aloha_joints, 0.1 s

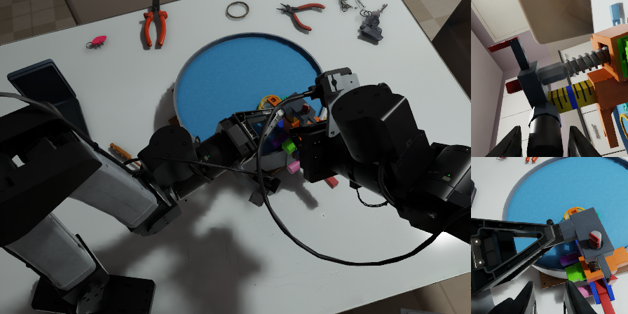R joints 54 68 47 -15 9 25, 235 -18 205, 60 55 -58, 51 -82 -26, 22. L joints -41 95 16 79 6 110, 281 30 164, 68 -74 -1, 24 24 -94, 32. Camera -88 -1 737, 46 12 -88, 13 -99 -7
[-0.721, 1.658, 0.277, 1.371, 0.108, 1.916, 0.33, 0.949, 1.184, 0.817, -0.256, 0.161, 0.438, 0.22]

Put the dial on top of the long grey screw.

[-0.721, 1.659, 0.277, 1.371, 0.108, 1.913, 0.34, 0.949, 1.184, 0.817, -0.256, 0.161, 0.438, 0.22]
